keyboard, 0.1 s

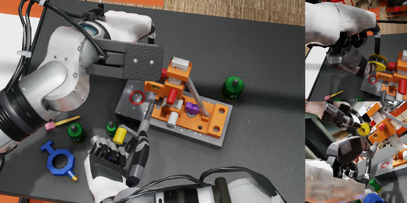R -23 636 217, 40 12 91, -50 86 11, 16, tips 10 87 182, 0 119 180, -11 82 116, -28 85 117, -46 87 119. L -9 571 327, 30 95 -8, -31 2 -95, 21, tips 6 -83 183, -4 -122 179, -16 -84 118, -33 -83 117, -51 -87 118. Camera 765, 0 91 41, 100 0 0

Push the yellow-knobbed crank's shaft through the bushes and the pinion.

R> d1 w2 x16 L> x21
